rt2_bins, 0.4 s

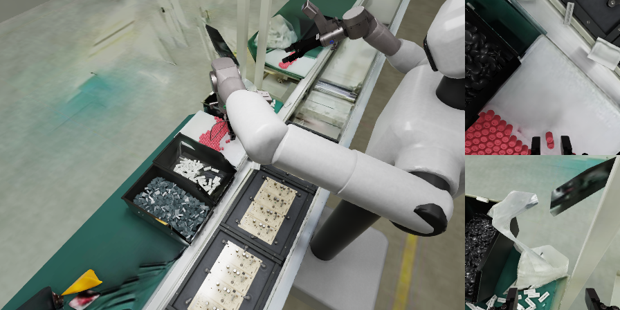R 468 -334 236, 77 24 -59, 28 -96 -3, 70. L 502 38 103, -5 -5 -100, -72 69 0, 21. Camera 180 570 829, 30 -51 -81, -86 -51 0

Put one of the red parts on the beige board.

0 128 128 128 128 128 128 0 128 128 123 128 128 128 183
